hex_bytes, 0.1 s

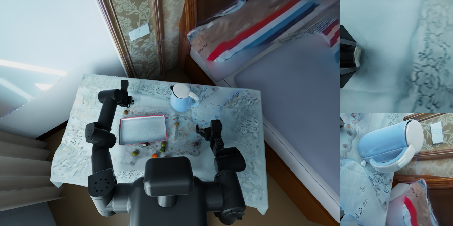R 202 999 304, -14 55 82, 99 1 17, 107. L -303 1190 508, -1 97 24, 100 1 2, 30. Camera 1219, -1 94 34, 100 1 0

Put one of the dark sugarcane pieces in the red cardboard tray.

80080080080080080000075481871C7F38117FEC9C
